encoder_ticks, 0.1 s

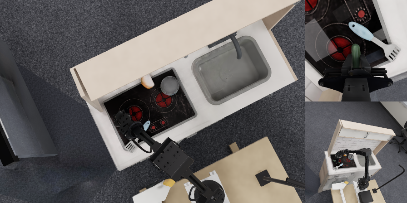R joints 25 34 16 1 38 -40, 310 144 79, 1 0 -100, -90 43 -1, 18. Camera 196 121 1498, 11 -6 -99, -40 -92 1
2335,2435,2231,2063,2486,1594,18

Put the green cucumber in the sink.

2294,2352,2254,2070,2539,1470,11
